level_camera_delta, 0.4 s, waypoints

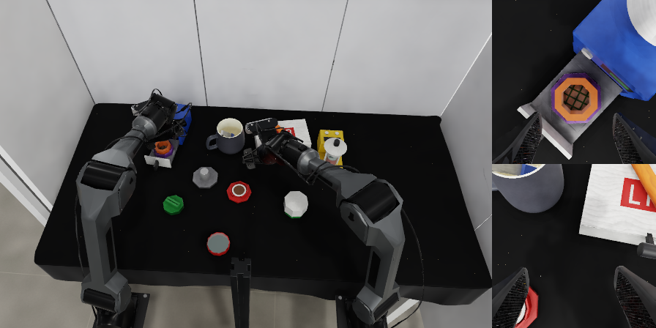R 48 860 643, -17 84 52, 95 0 30, 73. L -252 875 711, -19 93 30, 85 1 53, 62. Camera 961, 0 81 58, 100 0 0

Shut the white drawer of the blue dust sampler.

R500500500500500500501 L501496500500500499501
